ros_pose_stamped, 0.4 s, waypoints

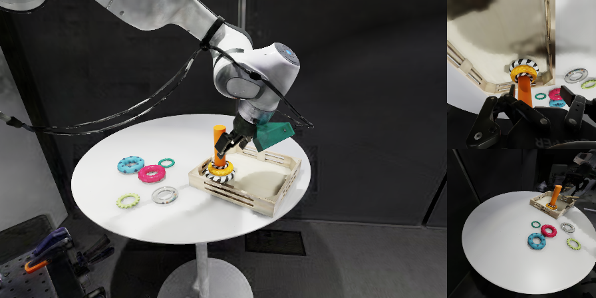R 667 -11 140, 0 47 -88, -100 3 1, 88. Camera 189 -478 520, 61 63 -48, 72 -69 0
pose: {position: {x: 0.6672, y: -0.0106, z: 0.1397}, orientation: {x: -0.675, y: 0.698, z: 0.173, w: 0.168}}
gripper: {position: 0.0878}

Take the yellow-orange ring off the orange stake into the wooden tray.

pose: {position: {x: 0.6971, y: 0.0018, z: 0.1053}, orientation: {x: -0.722, y: 0.643, z: 0.193, w: 0.169}}
